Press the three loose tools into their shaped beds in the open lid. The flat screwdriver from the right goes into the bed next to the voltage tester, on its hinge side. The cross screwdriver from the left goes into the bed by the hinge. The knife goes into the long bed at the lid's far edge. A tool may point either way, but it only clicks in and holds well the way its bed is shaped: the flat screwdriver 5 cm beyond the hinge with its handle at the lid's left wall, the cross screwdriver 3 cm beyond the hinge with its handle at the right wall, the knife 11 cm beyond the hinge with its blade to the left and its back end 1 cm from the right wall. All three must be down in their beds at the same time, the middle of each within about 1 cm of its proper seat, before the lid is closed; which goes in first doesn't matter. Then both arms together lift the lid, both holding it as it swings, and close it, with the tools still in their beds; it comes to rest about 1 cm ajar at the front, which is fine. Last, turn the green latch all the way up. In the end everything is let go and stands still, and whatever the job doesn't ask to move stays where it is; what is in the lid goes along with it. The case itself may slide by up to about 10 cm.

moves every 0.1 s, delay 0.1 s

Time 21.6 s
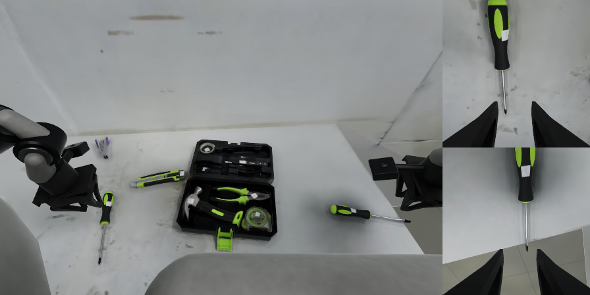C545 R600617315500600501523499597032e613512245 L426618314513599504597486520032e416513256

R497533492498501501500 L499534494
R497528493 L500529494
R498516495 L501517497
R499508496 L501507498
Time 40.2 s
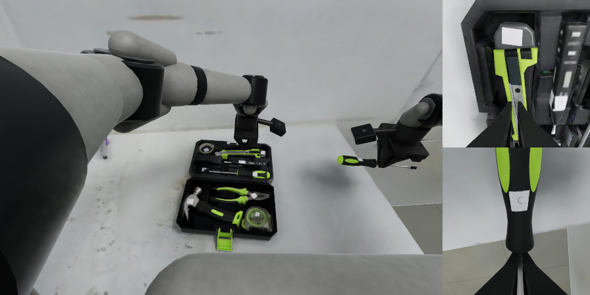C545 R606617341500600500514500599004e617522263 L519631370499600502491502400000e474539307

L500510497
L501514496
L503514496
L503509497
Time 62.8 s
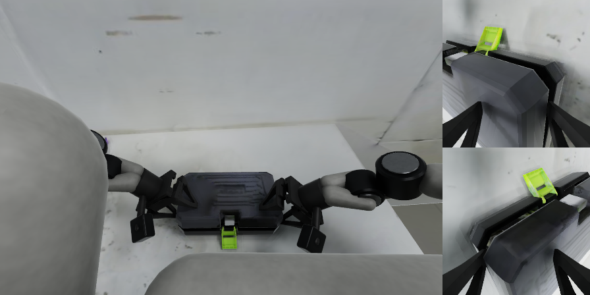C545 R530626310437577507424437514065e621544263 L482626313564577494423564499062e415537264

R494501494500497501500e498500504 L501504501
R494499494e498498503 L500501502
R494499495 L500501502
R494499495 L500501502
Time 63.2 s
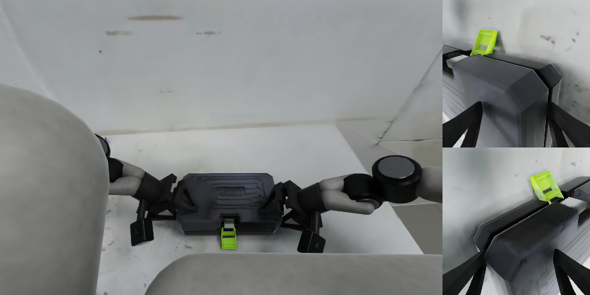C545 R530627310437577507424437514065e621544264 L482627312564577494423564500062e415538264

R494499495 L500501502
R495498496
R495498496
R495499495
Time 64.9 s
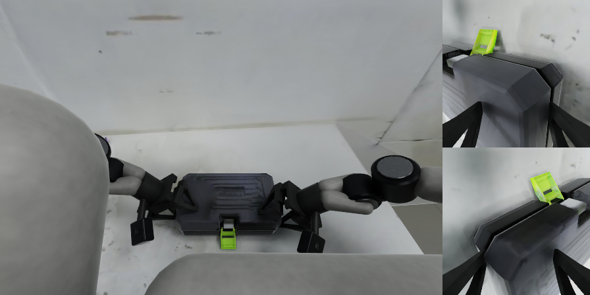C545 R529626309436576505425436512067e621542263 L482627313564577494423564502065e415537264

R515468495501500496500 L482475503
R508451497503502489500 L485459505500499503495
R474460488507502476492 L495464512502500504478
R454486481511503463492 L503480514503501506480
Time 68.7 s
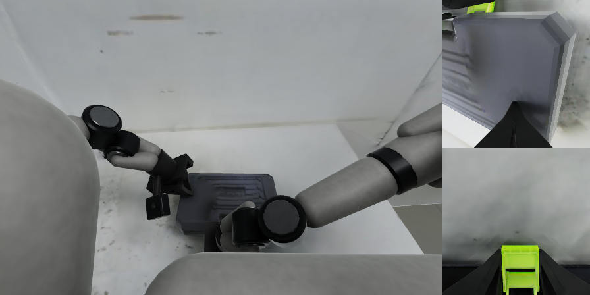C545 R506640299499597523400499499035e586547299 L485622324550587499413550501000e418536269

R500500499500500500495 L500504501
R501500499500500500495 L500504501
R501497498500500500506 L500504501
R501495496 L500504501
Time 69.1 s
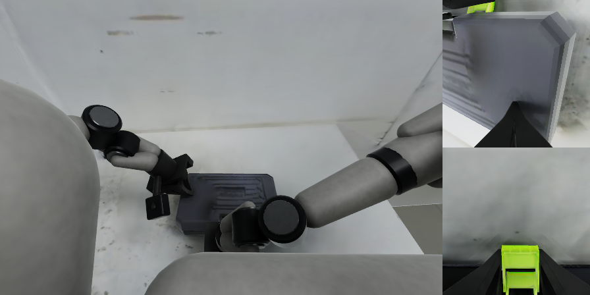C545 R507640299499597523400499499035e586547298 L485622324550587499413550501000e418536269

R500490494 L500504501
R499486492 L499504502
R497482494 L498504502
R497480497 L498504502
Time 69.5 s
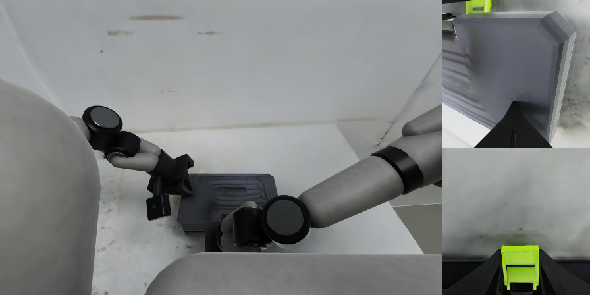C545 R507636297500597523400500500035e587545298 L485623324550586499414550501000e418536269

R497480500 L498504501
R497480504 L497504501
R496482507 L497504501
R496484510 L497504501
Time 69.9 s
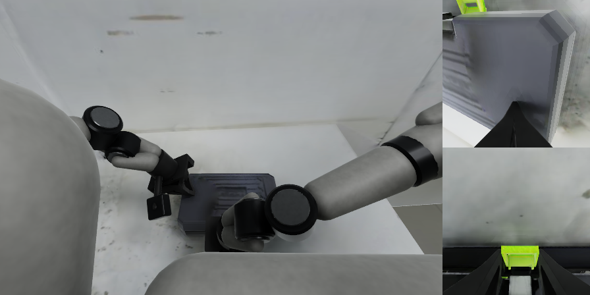C545 R508630298500598521400501499035e589542297 L485623324551586499414551501000e418536269

R496487511 L497504501
R497489512 L497504501
R496491510 L497504501
R496493509 L497504500
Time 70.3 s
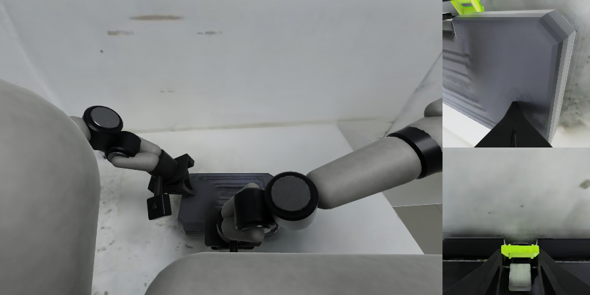C545 R508629299501598520400501499035e590540297 L485623324551586500414551501000e418536269

R496494507 L497504500
R496494507 L497504500
R496494507 L497504500
R496494507 L497504500
R496495506 L497504500
R497497504 L497504499
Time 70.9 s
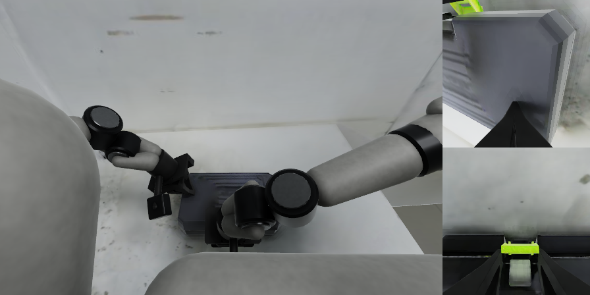C545 R507628300500598521400501499035e590540297 L485622324550586500414550501000e418536269

R497498503 L497504499
R497499502 L498504498
R498499502 L498504498
R499499502 L498504498
L498504498
L498504498
L498504498
L498504498
L498504498
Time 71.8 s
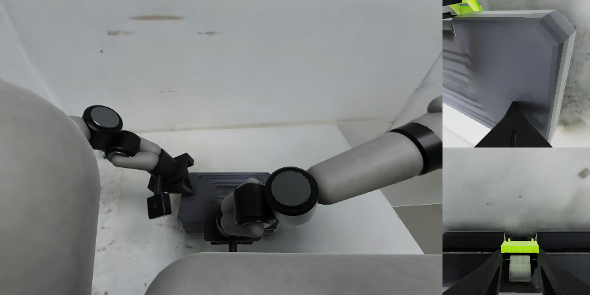C545 R507627301500598522400500499035e590539297 L485623325550586500414550501000e418536269

R499501500500500500514 L498504497
R500501500500500500507 L498504497
R501502497 L498504497
R505505493497500498500 L498504497
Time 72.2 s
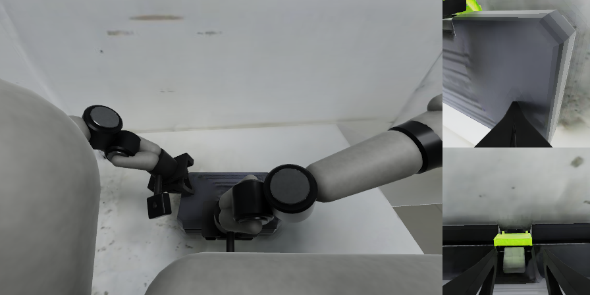C545 R506626303498597524400498499042e590539297 L485623325550586501414550501000e418536269

R505505494497500498500 L499504497
R504504495 L499504497
R503503497 L498504497
R503506490 L498504497
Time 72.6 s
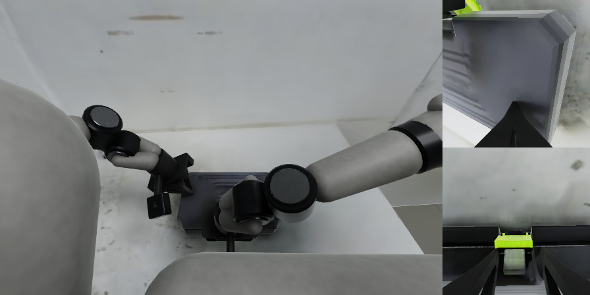C545 R506626302498597523400499499042e589540297 L485623325550586501414550501000e418536269

R503510482 L498504497
R501510479 L498504497
R496507479 L498504497
R496503487500499501466 L498504497
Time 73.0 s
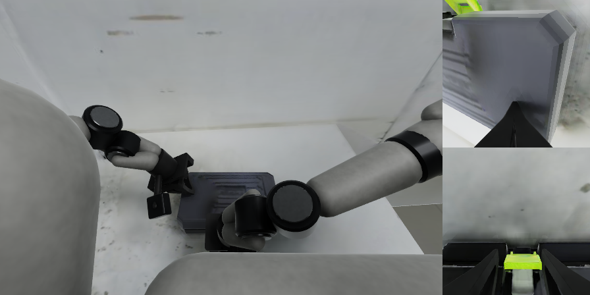C545 R507630295500597522400500500035e589541297 L485623325550586501414550501000e418536269

R497500493500499500466 L499504497
R497498498500500501480 L498504497
R497498498 L498504497
R498498499500500501505 L498504497
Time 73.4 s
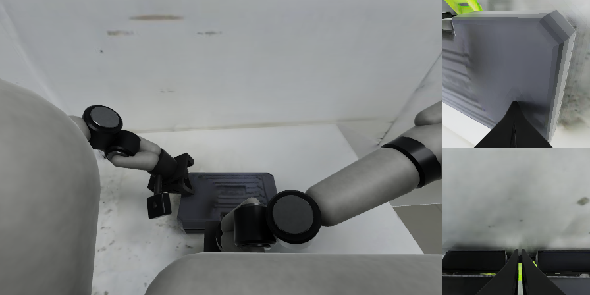C545 R507631295501598522400501499005e588542298 L485623325550586501414550501000e418536269

R497498498 L499504497
R498499499 L499504497
L498504497
R499495504 L498504497
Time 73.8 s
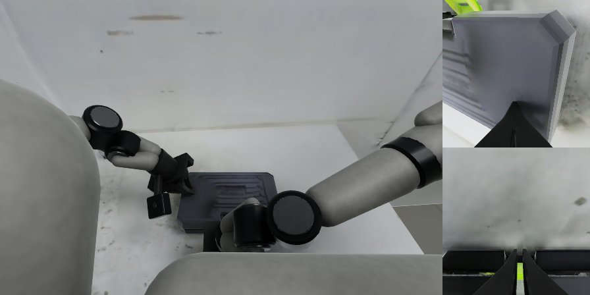C545 R507630294500598522400500499005e588542298 L485623325550586501414550501000e418536269

R500491508 L498504497
R500489511 L498504497
R501490511 L498504497
R501491512e499486499 L499504497
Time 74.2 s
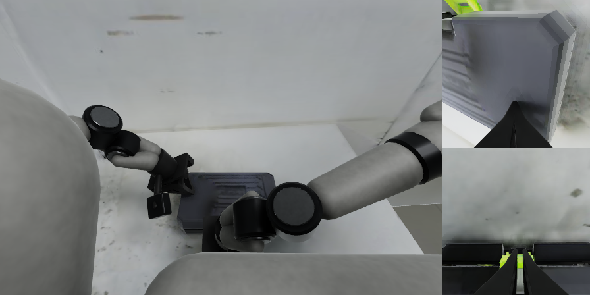C545 R506627297499598522400499499005e589540297 L485623325550586501414550501000e418536269

R501493513e499487500 L499504497
R500497515 L498504497
R501500517 L498504497
R503502516 L498504497
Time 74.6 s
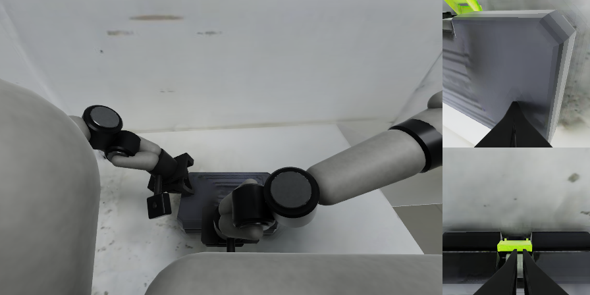C545 R506626301499598522400499498005e589537297 L485623325550586501414550501000e418536269

R502502516 L498504497
R502502511 L498504497
R501501506 L499504497
R501501503 L499504497
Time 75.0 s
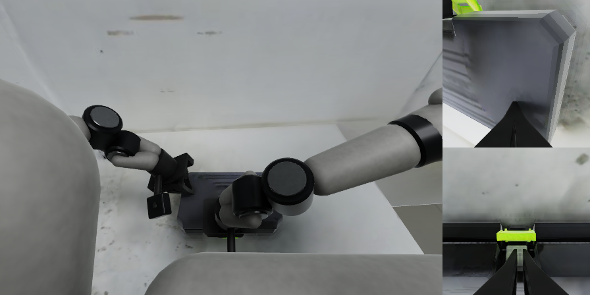C545 R506626304499598522400500499005e589537297 L485623325550586501414550501000e418536269

R501501503 L498504497
R501501503 L498504497
R501500503 L498504497
R501500502 L498504497
L498504497
L498504497
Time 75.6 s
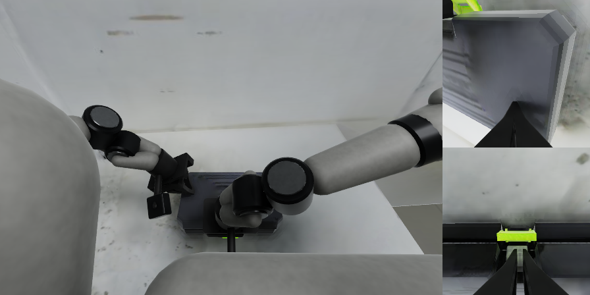C545 R507626304500598522400500499005e589537297 L485623325550586501414550501000e417536268

L499504497
L498504497
L498504497
L498504497
R500496489 L496495497499500500514
R500493478 L494485497499500500508
R500488475500499500521 L489481498499500500518
R501485482500499499521 L484481499500500501512
R501482491501500499530 L485482500500500500524
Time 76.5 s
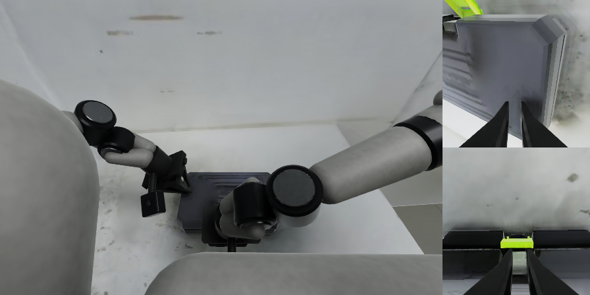C545 R507622298499598522400500499025e590535296 L481619324548587499413548500018e417533267

R501482491500500500519 L486481501500500499517
R500482492500500500528e500483496 L488480501500500498524
R501483492500500500519e499481496 L487482501500500498516
R499489494500499500511 L493487501500500498509
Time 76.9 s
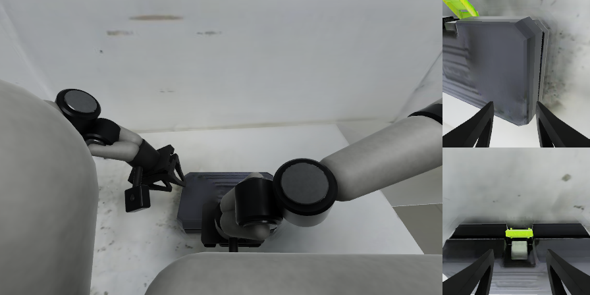C545 R507615295500597522400500499061e590530295 L475614324548587499413548500048e417530264

R499496495 L498492501
R499499498 L502495500
R500499498 L503495500
R500499498 L502495500
R499499498 L503495500
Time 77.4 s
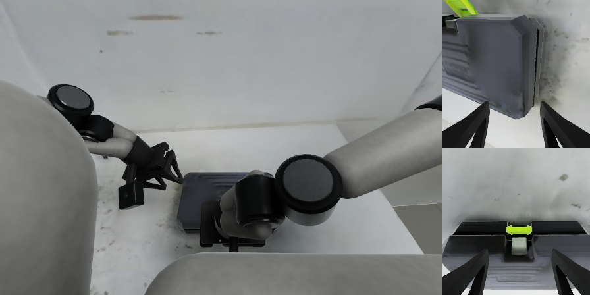C545 R507615295500598522400500499061e590529295 L474613324549587499413549500048e417529263

R499499497 L502495501
R499499498 L501497501
L501498500
hold
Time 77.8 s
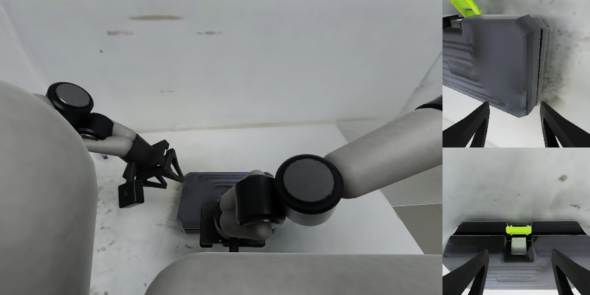C545 R507614295500598522400500499061e590528295 L475612324550587499413550501048e417529263

hold
R500506498500500500482 L507507500500500500495
R501512497500500500482 L514513502500499500495
R502517497500500500471 L520518503500499501492
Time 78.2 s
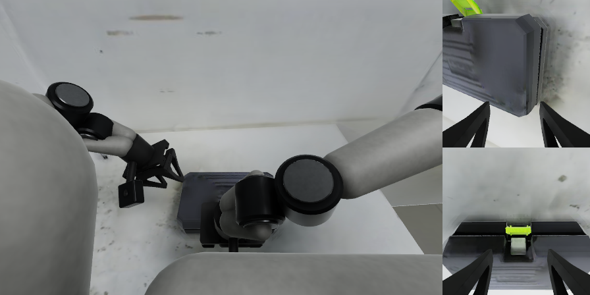C545 R507616294499598522400500498037e589529295 L477614325550587501413550500043e417530265

R503519500500501500482 L524522500499500501492
R502522501500501500475e490506506 L521522500500501500492
R501526500500501500486e488508507 L517521500500500500492
R502529502501500499493 L509520499500500501492
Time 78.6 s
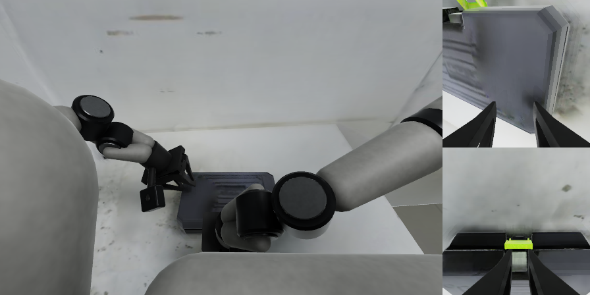C545 R507623293499598522400499499005e587532297 L484619326551586501414551499033e417534268

R501530503 L502518499500500501492
R501517506 L500513499500500501492
R500501510 L500512498499500501492
R499493514 L500511498499500502492
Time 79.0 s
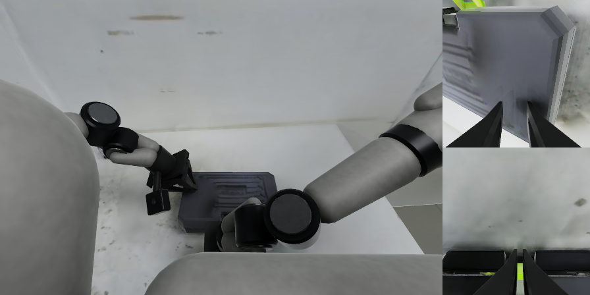C545 R507629295499598522400500498005e585535298 L484621326551586501414551500018e418536269

R501492517 L501509497499500502492
R503495515 L502509497499500501493
R503496516 L503508497500500501494
R502498516 L503507496499501501495
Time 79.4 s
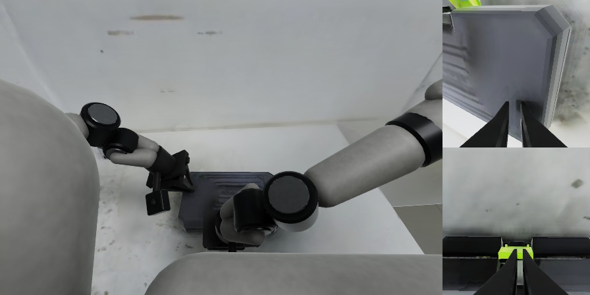C545 R506626300499598522400500498005e586533298 L484622326550586501414550499006e418536269

R502500517 L502507497499501501495
R502502516 L502506497
R502502517 L500505498
R502503511 L499504497
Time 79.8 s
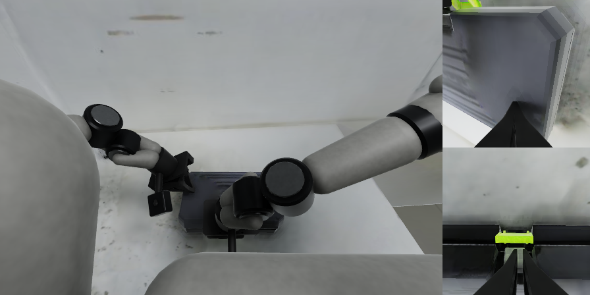C545 R506626304499598522400500498005e586532298 L485623326551586500414551500000e418537270

R502502506 L499504497
R502502502 L499504498
R502502502 L498504498
R502502502 L499504498
R502502502 L499504498
R502502502 L499504498
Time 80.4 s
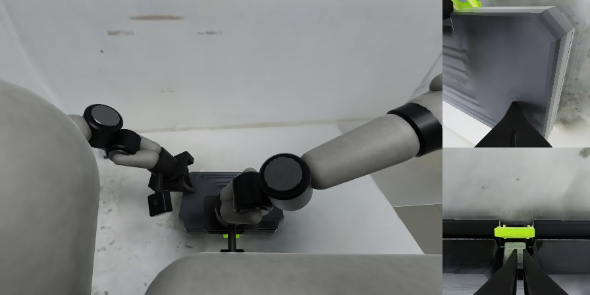C545 R507626306499597522400500498005e586532298 L485623326551586500414551500000e418537270

R501502501 L499504498
L499504498
L499504498
L499504498
L499504498
L499504498
R502491494 L499504498
R503482488 L499504498
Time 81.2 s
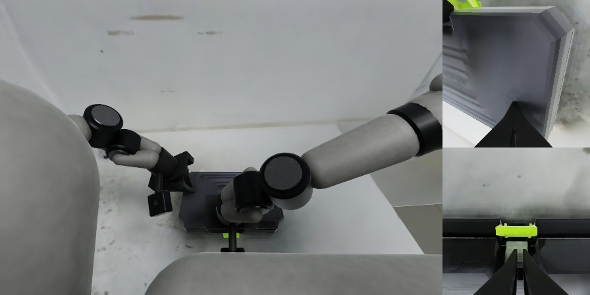C545 R507625305499597522400499499005e587531297 L485623326551586500414551500000e418537270

R502485473 L499504498
R502493465 L499504498
R503510469 L499504498
R499518481 L499504498
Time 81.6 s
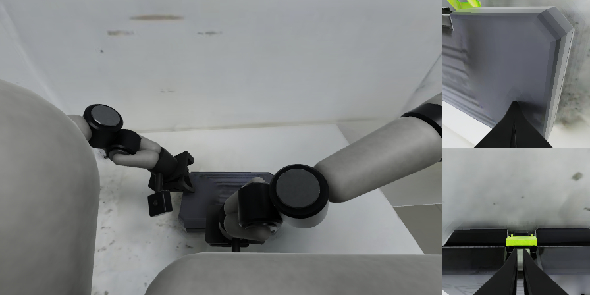C545 R508623295500598522400500499005e587531297 L485623326551586500414551500000e418537270

R499524495 L499504498
R499526500 L499504498
R498515501e492506504 L499504498
R499505498e495500502 L499504498
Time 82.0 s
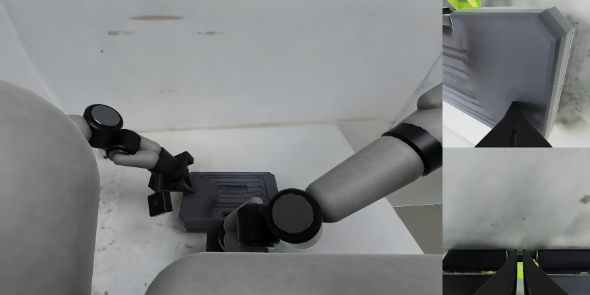C545 R508632295500597523400500500005e584535299 L485623326551586500414551500000e418537270

R499500497 L499504498
L499504498
L499504498
L499504498
L499504498
L499504498
L499504498
L499504498
L499504498
L499504497
L499504498
R500496504 L499504498
R500492508 L499504498
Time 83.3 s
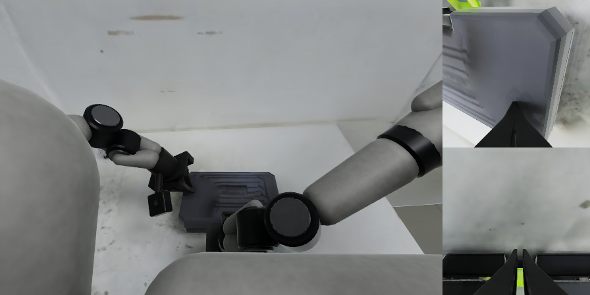C545 R508632294500597522400500499005e584535299 L485623326551586500414551500000e418537270

R499490511 L499504498
R497488513 L499504498
R499490512 L499504497
R498489515 L499504498
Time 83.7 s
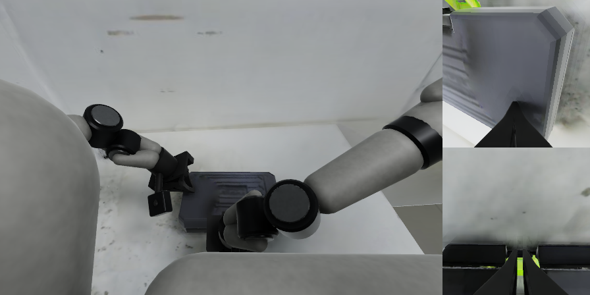C545 R508629298500598522400501498005e585532298 L485623326551586500414551500000e418537270

R499492517 L499504498
R499495518 L499504497
R500498519 L499504498
R501499521 L499504498
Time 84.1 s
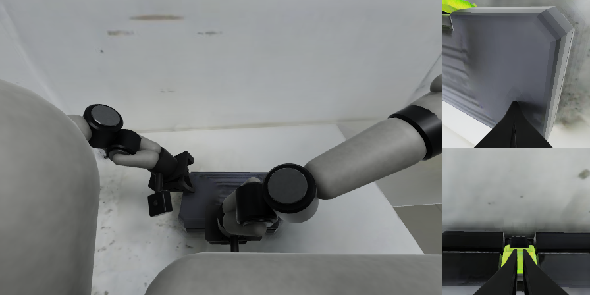C545 R508627303500598522400500498005e586531297 L485623326551586500414551500000e418537270

R500499514 L499504498
R500499507 L499504498
R500499506 L499504498
R500499506 L499504497
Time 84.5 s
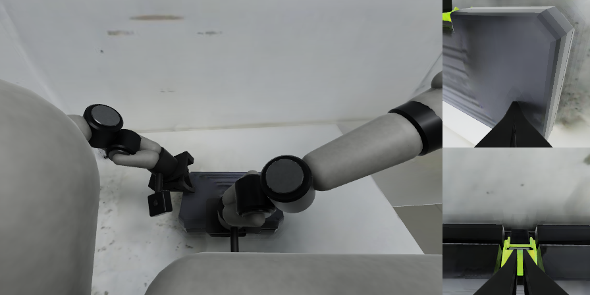C545 R508627304500598521400500498005e586530297 L485623326551586500414551500000e418537270

R500499506 L499504497
R500499506 L499504498
R500500506 L499504498
R501500505 L499504497
R501500505 L499504498
R501500505 L499504498
R501500505 L499504498
R501500505 L499504497
R501500505 L499504498
R501500504 L499504498
R501500504 L499504498
R501500504 L499504497
R501500505 L499504498
R501496493 L496494498500500501508
R501492482 L494485497500500501508
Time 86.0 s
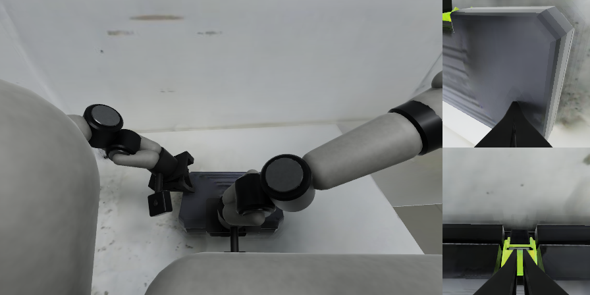C545 R508626304499597522400499500005e586530297 L485622325550586500414550500002e418536269

R501486479500500500521 L489481499500500501521
R501484477498498499521 L484480502500499500517
R502484483499499499530 L484480504501499499525
R501483484499499499519 L484479505501499499517
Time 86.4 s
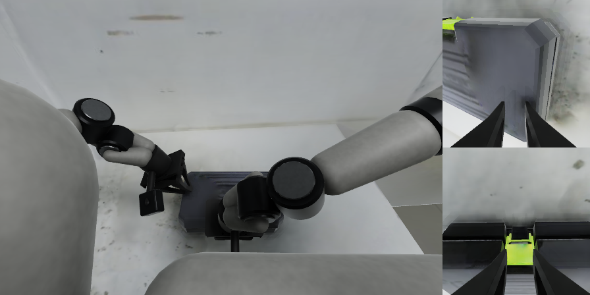C545 R508621300500597523400500500034e587527296 L480618324549587499413549500026e417533267

R499482485498499500528 L484479505501499499523
R499482486498499500519e500482494 L485479505501499499515
R501490488499499499511e498486496 L491485504502500498509
R499496490 L497489504
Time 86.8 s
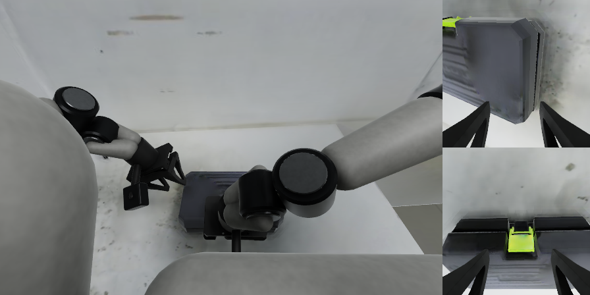C545 R508614299500597524400500501061e588523294 L475613324549587499413549499048e417530265

R499500491 L500493503
R499501489498498500500 L500494504
R499500489498498500500 L500494504
R500501489498498500500 L501493503
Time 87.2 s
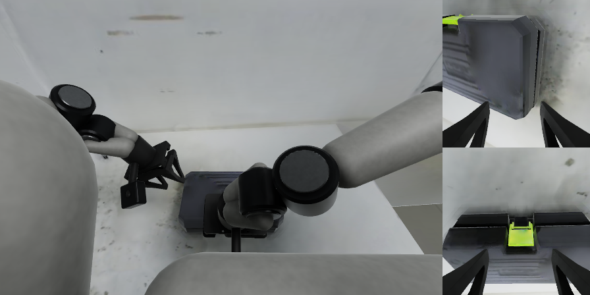C545 R508614298500597524400500501061e588521293 L475613325550587499413550500048e417529264

R500501492 L500495502
R501501495 L499497502
R500500497 L500498501
R500500498
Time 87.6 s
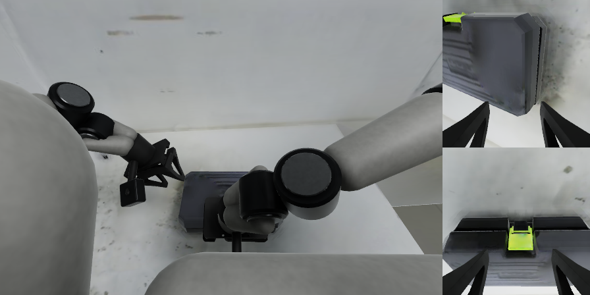C545 R508614297500597523400500500061e588521293 L475612325550587500413550500048e417529264

hold
hold
hold
hold
